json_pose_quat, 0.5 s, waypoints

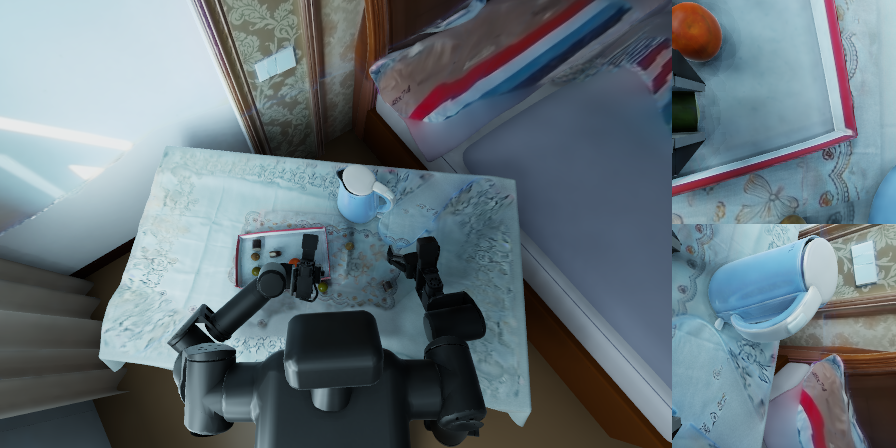R 365 -222 220, 82 13 -55, 15 -99 -1, 107. L 337 72 39, 39 -5 -92, -14 -99 -1, 30. Camera 64 -15 1219, 34 0 -94, -2 -100 -1
{"right": {"position": [0.365, -0.222, 0.220], "rotation": [0.040, -0.878, -0.062, -0.472], "gripper": 0.107}, "left": {"position": [0.337, 0.072, 0.039], "rotation": [0.011, 0.977, -0.070, 0.199], "gripper": 0.030}}

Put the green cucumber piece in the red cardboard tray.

{"left": {"position": [0.341, 0.071, 0.028], "rotation": [0.012, 0.977, -0.069, 0.200], "gripper": 0.043}}
